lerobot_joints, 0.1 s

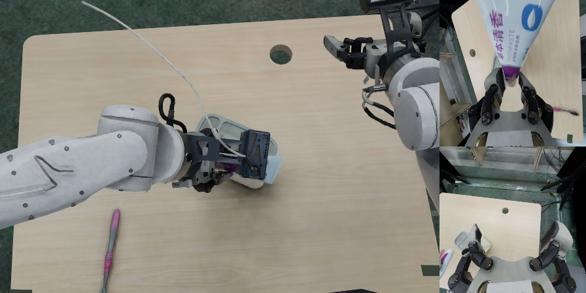R joints -60 -56 75 -113 -58 18 76, 563 -238 297, 82 13 -55, 14 -99 -2, 126. L joints 11 -53 4 -106 36 -26 -37, 394 -14 196, 14 -56 -81, -94 17 -28, 29. Camera 118 20 1057, 33 -2 -94, -7 -100 0
{"right_j1.pos": -60.3, "right_j2.pos": -56.3, "right_j3.pos": 75.0, "right_j4.pos": -112.6, "right_j5.pos": -57.9, "right_j6.pos": 17.5, "right_j7.pos": 75.8, "right_grip.pos": 100, "left_j1.pos": 10.8, "left_j2.pos": -52.9, "left_j3.pos": 4.5, "left_j4.pos": -106.2, "left_j5.pos": 35.6, "left_j6.pos": -26.4, "left_j7.pos": -36.6, "left_grip.pos": 23}

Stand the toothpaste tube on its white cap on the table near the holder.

{"right_j1.pos": -60.3, "right_j2.pos": -56.3, "right_j3.pos": 75.0, "right_j4.pos": -112.6, "right_j5.pos": -57.9, "right_j6.pos": 17.5, "right_j7.pos": 75.8, "right_grip.pos": 100, "left_j1.pos": 16.9, "left_j2.pos": -48.6, "left_j3.pos": 3.0, "left_j4.pos": -107.0, "left_j5.pos": 37.5, "left_j6.pos": -25.4, "left_j7.pos": -27.8, "left_grip.pos": 0}
